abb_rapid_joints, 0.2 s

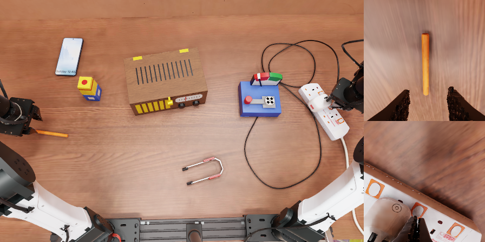R joints -30 121 92 -58 0 6, 359 -470 56, 8 -5 -100, -60 -80 0, 0. L joints 36 115 89 -67 2 -44, 307 459 80, 0 -6 -100, 98 -18 1, 35. Camera 65 30 792, 32 -1 -95, -3 -100 0
T_ROB_R: MoveAbsJ [-29.9,120.5,91.9,-58.0,0.1,5.8], vmax, fine, tool0;
T_ROB_R: g_MoveTo 0.0;
T_ROB_L: MoveAbsJ [35.8,114.6,89.0,-67.0,2.5,-44.3], vmax, fine, tool0;
T_ROB_L: g_MoveTo 34.9;

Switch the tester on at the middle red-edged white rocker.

T_ROB_R: MoveAbsJ [-29.9,121.3,89.1,-56.0,0.2,6.0], vmax, fine, tool0;
T_ROB_R: g_MoveTo 0.3;
T_ROB_L: g_MoveTo 33.6;
